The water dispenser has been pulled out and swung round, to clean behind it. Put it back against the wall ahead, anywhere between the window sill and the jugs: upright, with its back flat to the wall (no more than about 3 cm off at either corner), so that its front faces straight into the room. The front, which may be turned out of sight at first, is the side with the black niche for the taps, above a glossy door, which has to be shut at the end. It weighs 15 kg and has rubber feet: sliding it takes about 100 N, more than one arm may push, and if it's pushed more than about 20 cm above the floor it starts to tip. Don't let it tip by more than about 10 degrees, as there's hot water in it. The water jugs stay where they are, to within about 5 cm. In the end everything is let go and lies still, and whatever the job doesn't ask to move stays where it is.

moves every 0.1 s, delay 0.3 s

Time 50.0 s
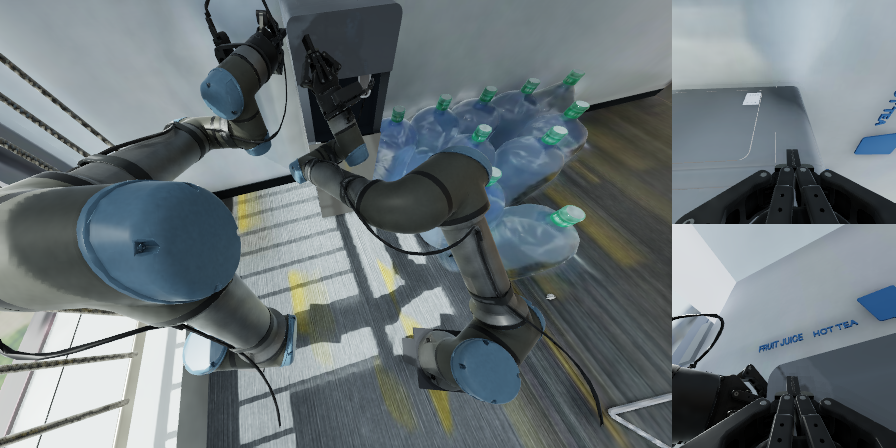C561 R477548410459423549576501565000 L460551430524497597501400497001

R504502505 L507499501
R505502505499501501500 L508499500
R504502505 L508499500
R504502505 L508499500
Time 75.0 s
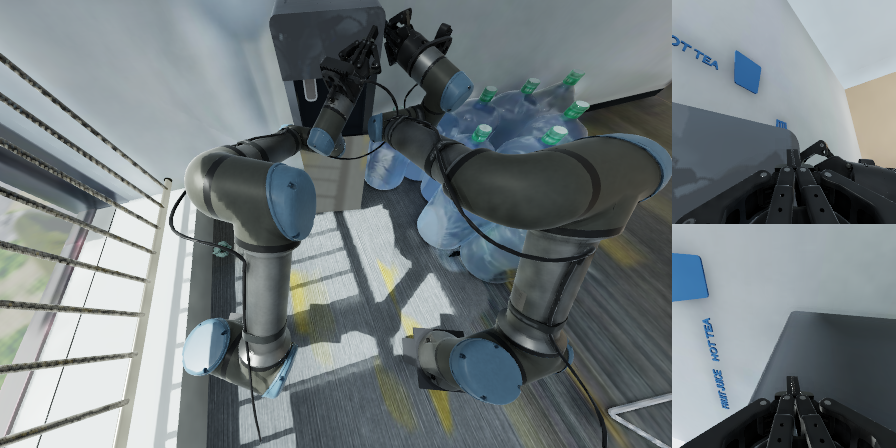C561 R528552444448479583498597523000 L522549421548444568582500442000

hold
R501500500
hold
hold
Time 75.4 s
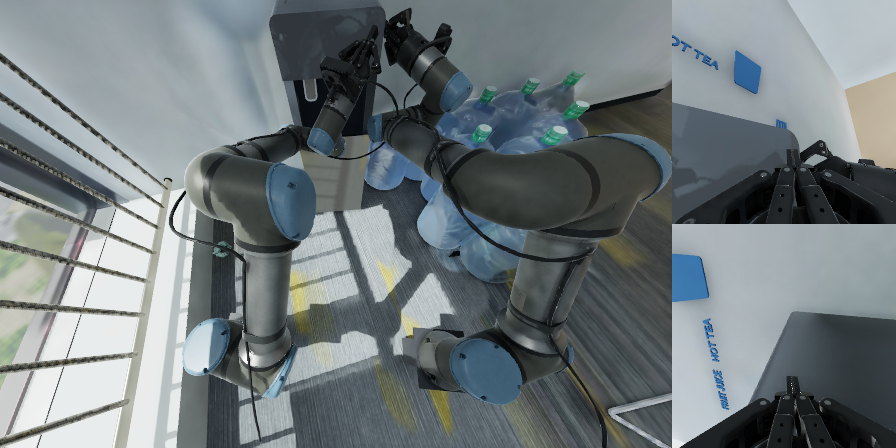C561 R528552444448479583498597523000 L522549421548444568582500442000

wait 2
L500500502
L500500503
L500500503
L500502504
L500502504
R500500501 L500502505
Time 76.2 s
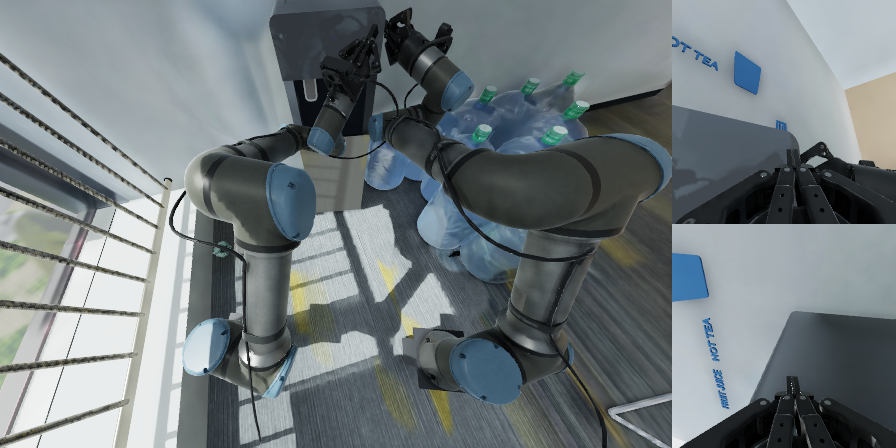C561 R529552444447479583498597523000 L522549421548444568582500442000

R499500502 L499502505
R499499502 L499502505
R499499502 L498502506
R498499502 L498502507
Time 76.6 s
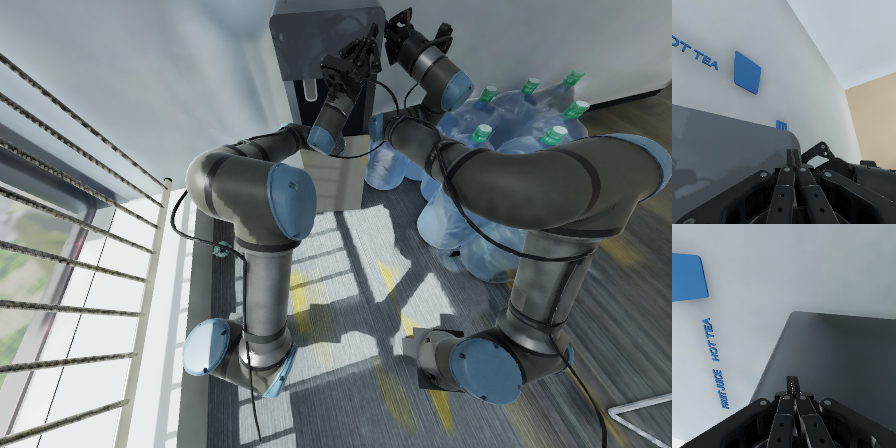C561 R529552445447479583498597523000 L522549422548444567582500442000

R497499503 L497502508
R496499502 L496502507
R496499501 L495502506
R495499500 L495502505
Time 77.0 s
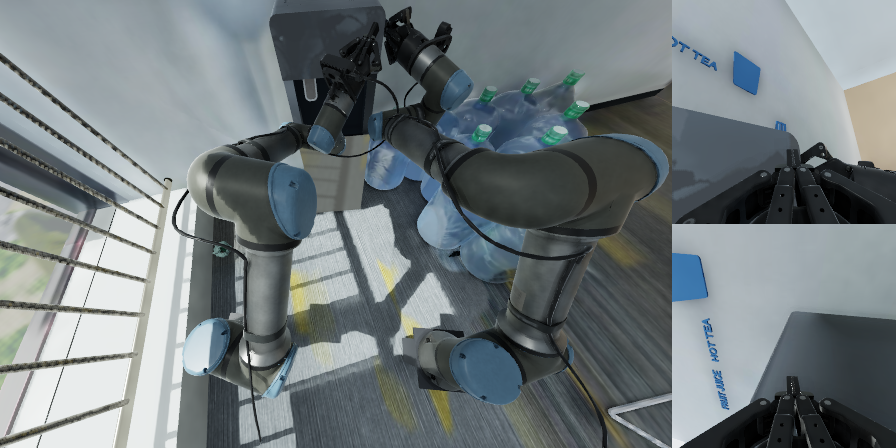C561 R528552445448479583498597523000 L522548422548444567581501442000

R494499499499500499500 L494502505
R493499499 L493502505
R492499498 L493501505
R491499497 L493501504499500499500
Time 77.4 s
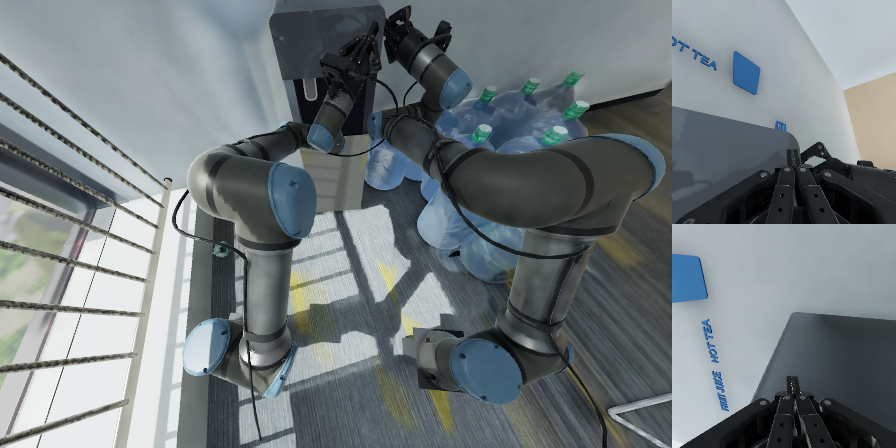C561 R528552446448479583498597523000 L522548423549444567581501441000

R491499497 L493501504
R491498497 L492501504
R491499498 L493501505
R491499498 L493501505
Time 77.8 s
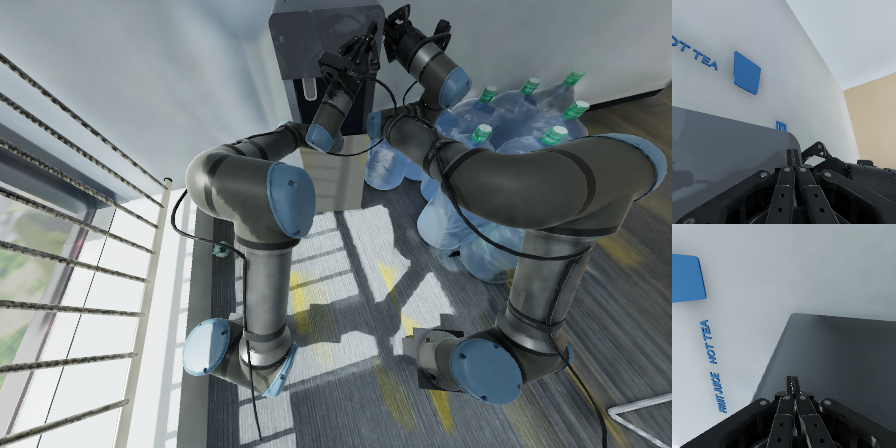C561 R528551446449480584499597522000 L521548423549444567581500441000

R491498497 L493501504
R491499497 L493501504499499499500
R491498497501499499500 L492501504
R491499497 L493501505
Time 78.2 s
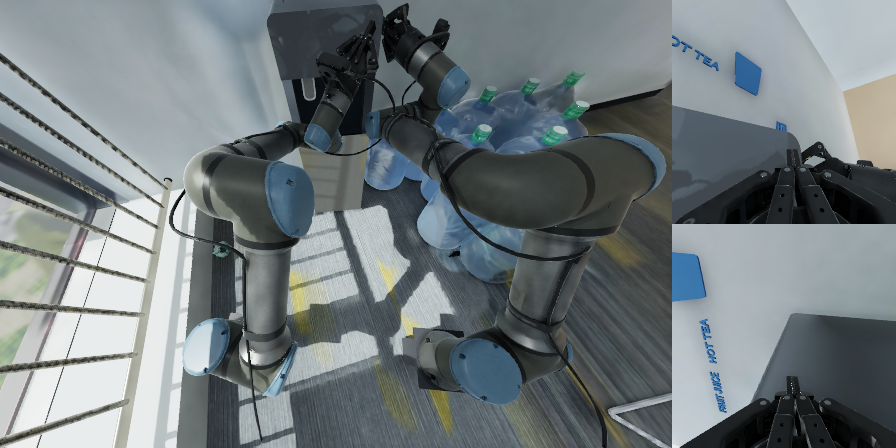C561 R527551446449480584499597522000 L520547423549444567581500441000

R492499499 L494501506
R494499500 L497502507499498500500
R496499502499497499500 L499502509499497500500
R498500503499497500500 L502503510498496500500
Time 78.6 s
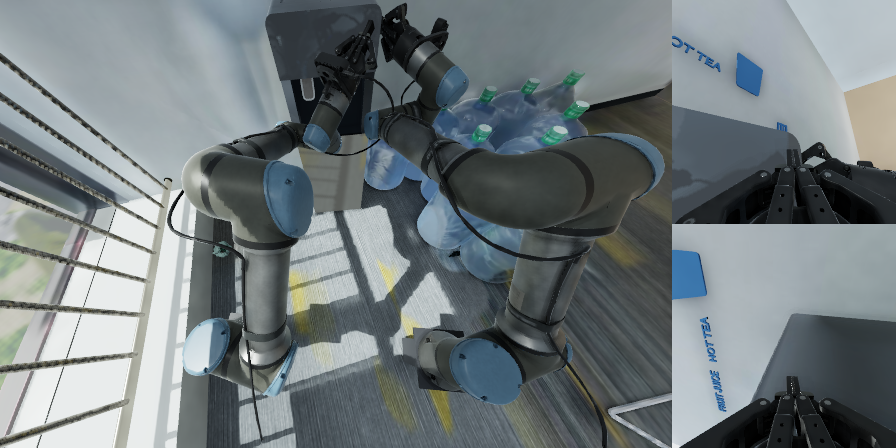C561 R526551446449480584499597523000 L519547423548443567581499441000

R500500505499496500500 L504503512498496500500
R500500506500497500500 L505503512498496501500
R501500508499496500500 L506503514498496501500
R501500509499496500500 L506503515497495501500
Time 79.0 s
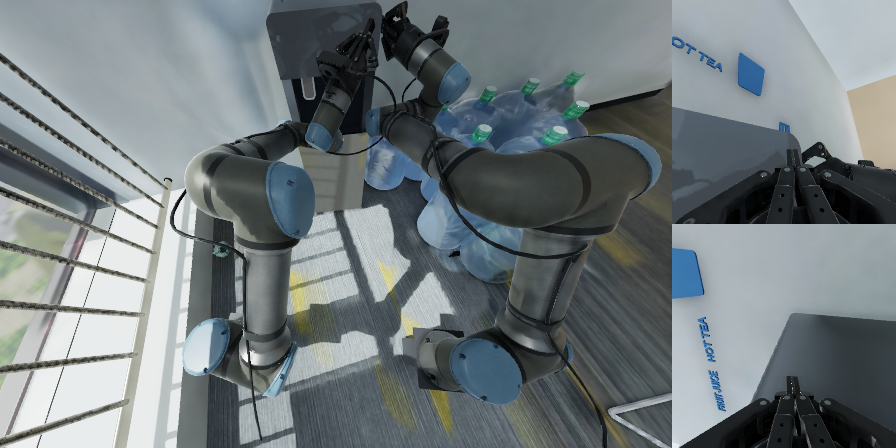C561 R526550448447481583499598522000 L520547424547444568582499443000

R501500509499496500500 L507503516497495501500
R501500509499497500500 L506503515497495501500
R501501509499497500500 L506504515498496501500
R500500508499496500500 L505504515498496501500
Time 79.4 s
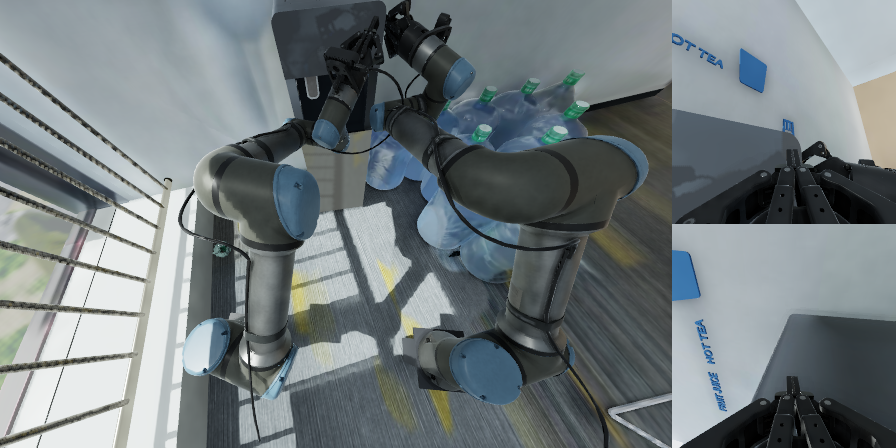C561 R528550451445482581498598521000 L523547428544446571585499447000

R500501508500496500500 L505504515498496501500
R500501508499496500500 L504504514497495500500
R499500508499497500500 L504504514498495500500
R499501508499497500500 L503504514498495501500
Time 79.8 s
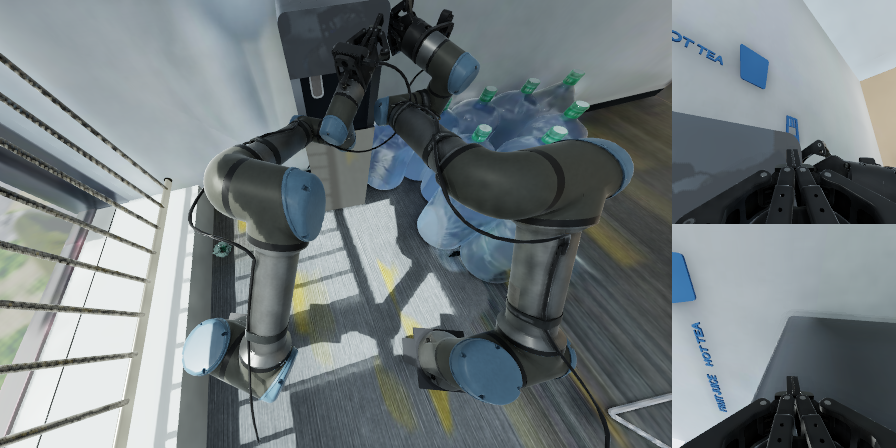C561 R530550455442483580498598520000 L526547431542447574587499451000

R499501507 L503504513498496501500
R499501505500497500500 L502504512498497501500
R498501504 L501504511498497500500
R497501503499497499500 L500504510498497500500
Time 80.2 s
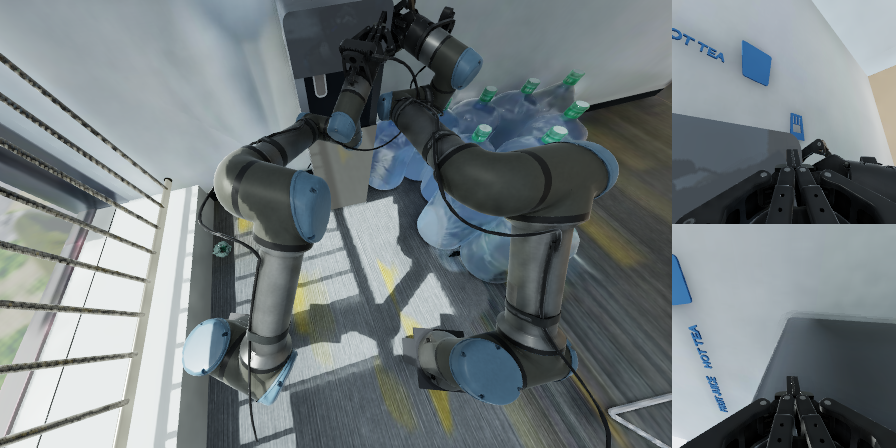C561 R532550459440483578497598519000 L529546435538449577589499455000

R496500502 L498504508
R496500501 L498504507
R497501499 L499505506
R499502498 L501505506
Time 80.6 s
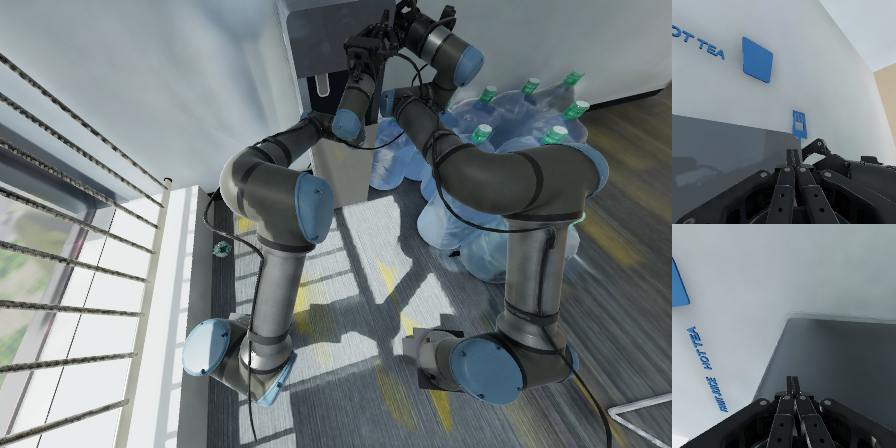C561 R533551461439484577497598518000 L530546437536450579591499458000

R502503497500499501500 L503506505499499501500
R503504497 L504507504
R503503497 L504507503
R501503497501499501500 L504507503500499501500
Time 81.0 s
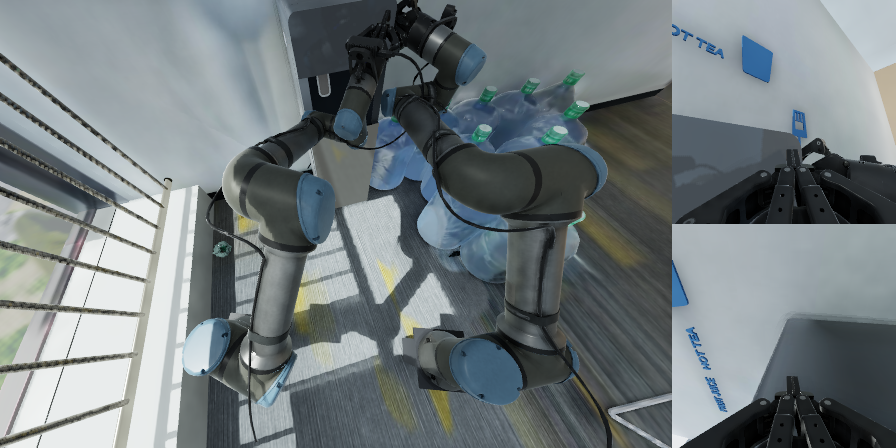C561 R534551461438484577497598518000 L531547437536450579591499458000

R499503497 L504505502
R499502496 L505505501
R500502498 L504504500
R501502499 L503503498
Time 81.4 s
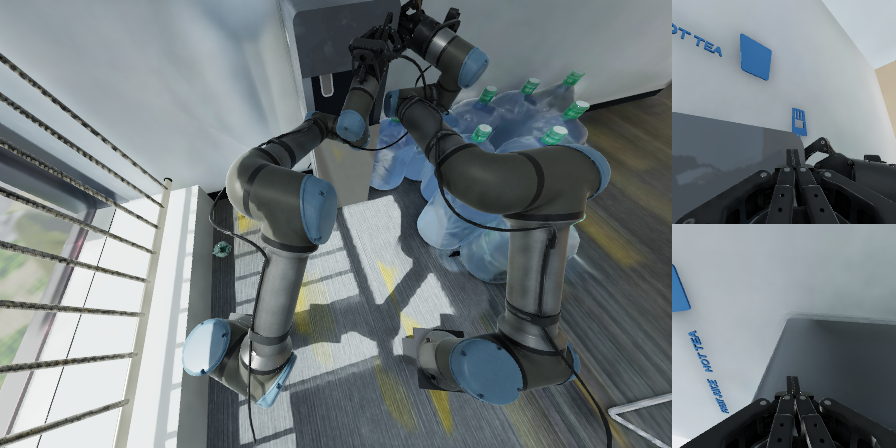C561 R536552461439483577495598518000 L533548437536451579591500459000

R503500500 L501502497
R504500501 L501502496
R506500502 L502500494
R507500502 L502500493
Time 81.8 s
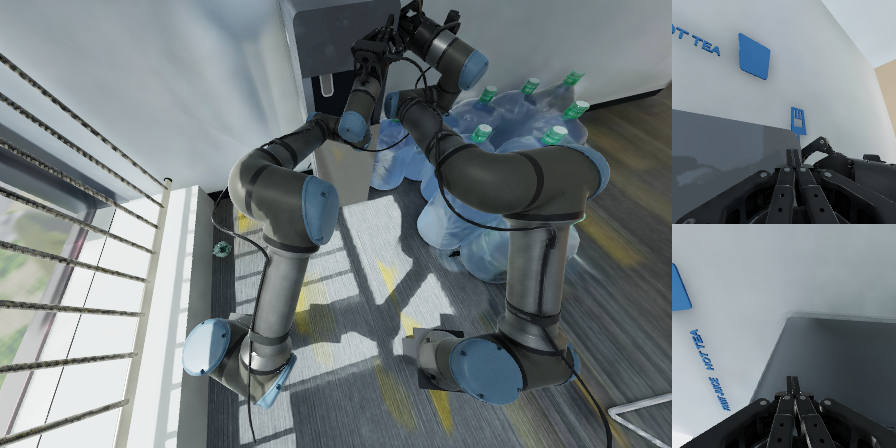C561 R537552460438482577495598519000 L534549437536451579591500459000

R505500502 L502499495
R502500501 L500499498
hold
hold
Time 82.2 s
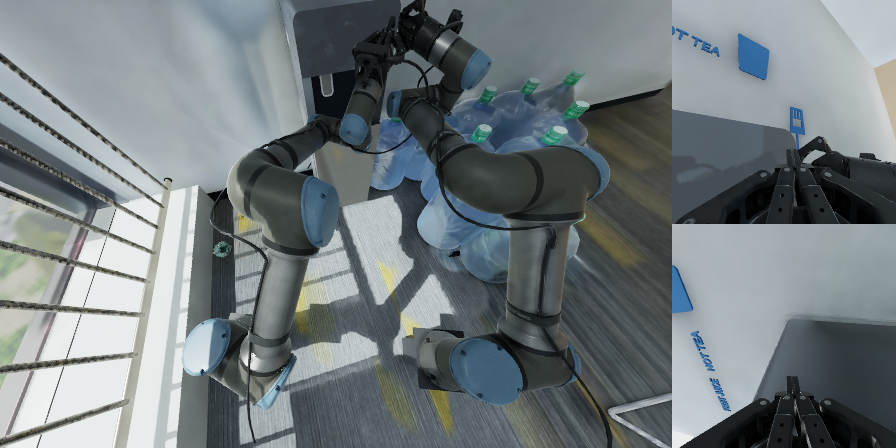C561 R539552461438482576495598519000 L535549435536451579591500459000

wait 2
R502501497498500499500 L500501498503498506500
R504502494497499497500 L501502495506496512500
R508503488495499495500 L500502492512493522500
R510502483494500493500 L498501490515491527500
R512503479493501492500 L494500490517489531500
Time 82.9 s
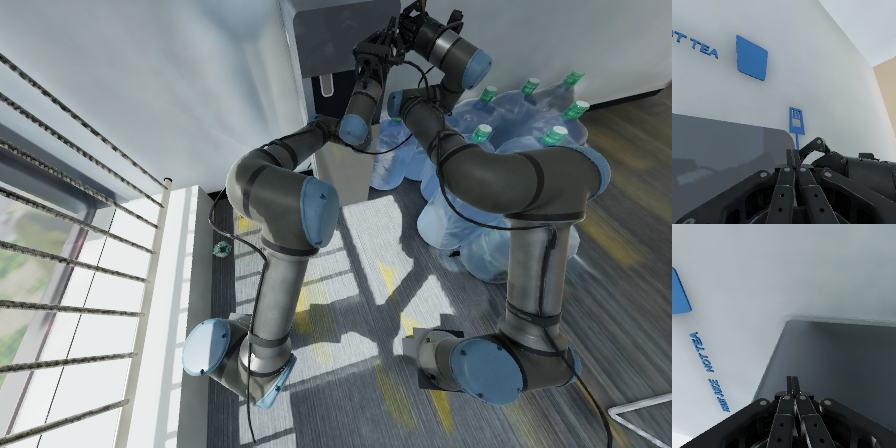C561 R539553461438484577496598517000 L535549434537451579592505460000

R513503476493500491500 L492499491516489531500
R514504473493500491500 L488498492515490532500
R515505470492500491500 L484497493514491533500
R517506465491501490500 L475496493512492534500
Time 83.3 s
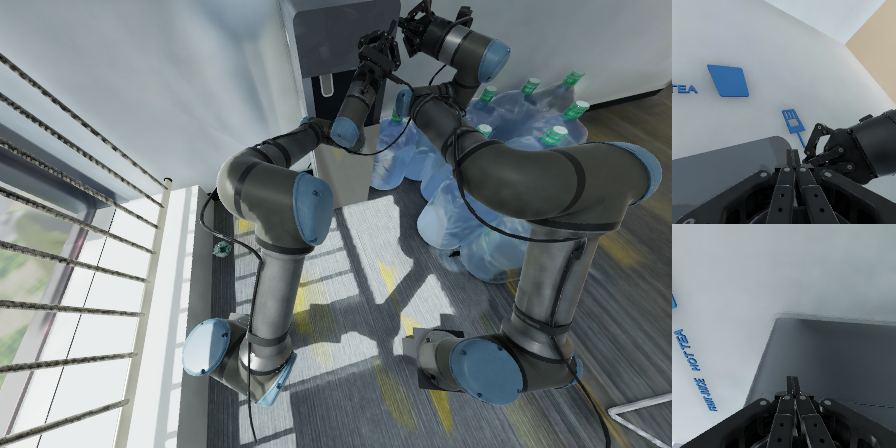C561 R543555455437496577504600509000 L534550431545451575587542475000

R519507461491501489500 L468495493510493534500
R522509452491502486500 L453494489505497534500
R525511446491503484500 L442494485500499534500
R526512444491503483500 L432497476491501527500
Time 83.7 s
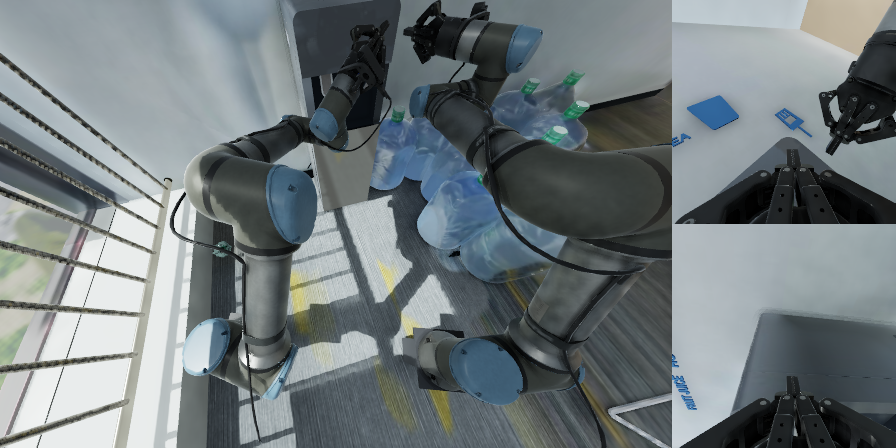C561 R548558444437512577517599497000 L527549428556460572563578494000

R524513446492502484500 L432500470486502519500
R523513449493501484500 L433504463480502509500
R522513450493501485500 L436506459478501505500
R522512452494501484500 L440510453475499498500
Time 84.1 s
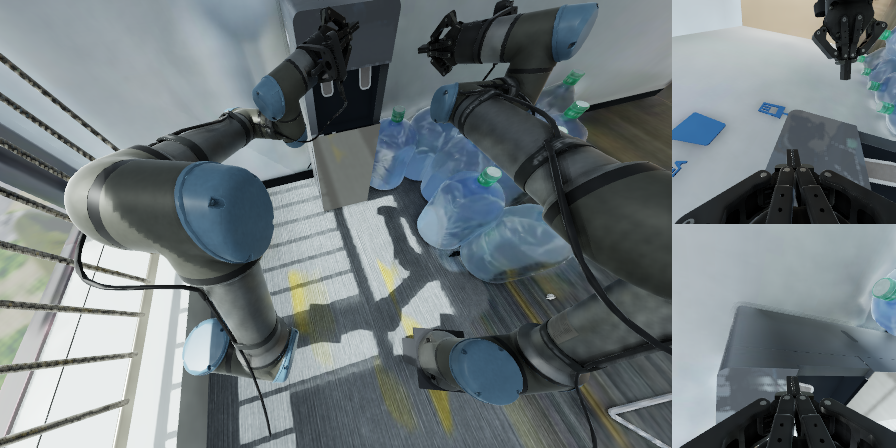C561 R557563425445534576535592485000 L506548421566487574528596491000

R521513452494501484500 L442512451473498494500
R521513451495500483500 L446517449471495488500
R521513450495499483500 L449518447470493486500
R521512451495498483500 L455522449470489484500
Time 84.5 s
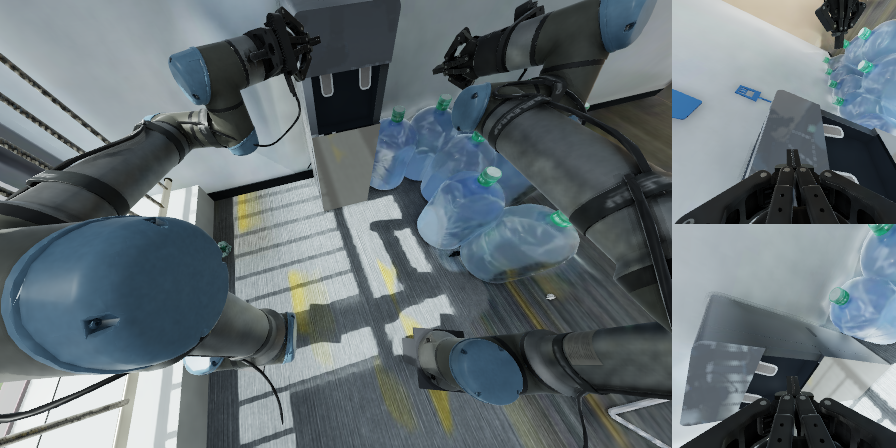C561 R565568407454551573553582476000 L482550406567512573524590463000

R520512452495498484500 L459523452470488483500
R520512453495498484500 L464527457471485482500
R520512453495497484500 L466528459472484482500
R520511453495496484500 L467531463473482483500
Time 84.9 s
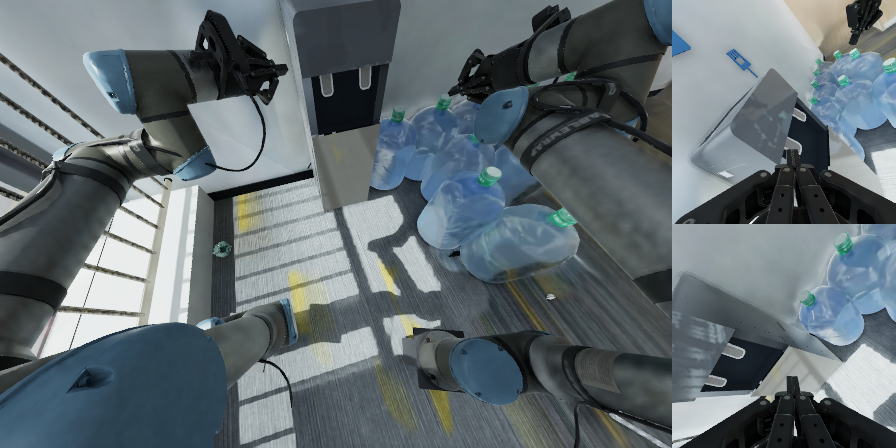C561 R573573389466565568569566472000 L464557387564528572544564437000

R520511452495495484500 L467533465473481484500
R520511451495495483517 L466535467474479486518
R521511450495494483517 L466535467474478488518
R521512449495493483534 L462535467474476492535
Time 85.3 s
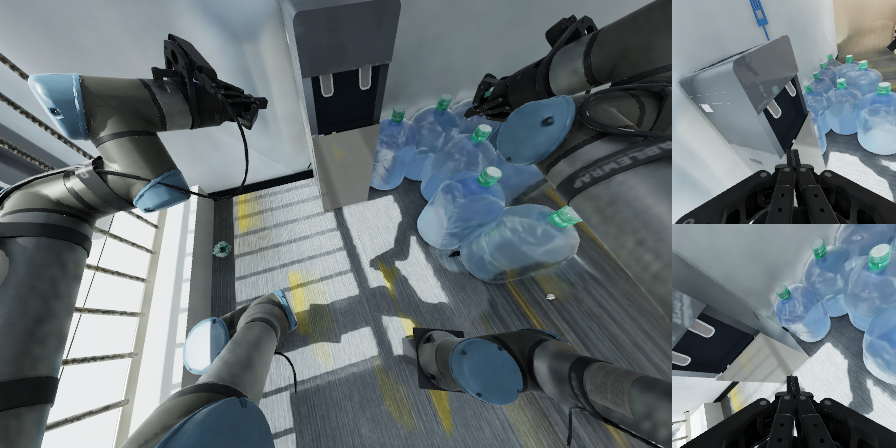C561 R581578372478575563582549471000 L452568371556541572568526432000

R522513447494492483522 L459535466473475495523
R521514446494491483535 L451530463473475501534
R521514446493490483524 L446524461474475505526
R519513451494490485535 L443513464477479510535
